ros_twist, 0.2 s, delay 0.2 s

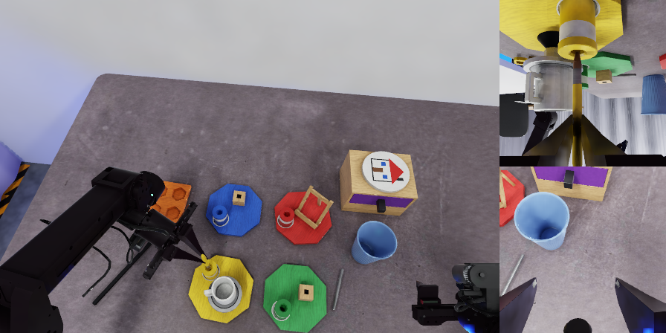R 294 -314 200, 57 8 -82, 14 -99 0, 69. L 312 121 121, -29 -79 -54, 94 -34 0, 7. Camera 152 -4 782, 51 7 -86, 12 -99 -1

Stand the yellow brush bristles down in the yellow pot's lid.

right_twist: {linear: {x: 0.000, y: 0.000, z: 0.000}, angular: {x: 0.00, y: 0.00, z: 0.00}}
right_gripper: {position: 0.070}
left_twist: {linear: {x: 0.000, y: 0.000, z: -0.027}, angular: {x: 0.00, y: 0.00, z: 0.00}}
left_gripper: {position: 0.000}
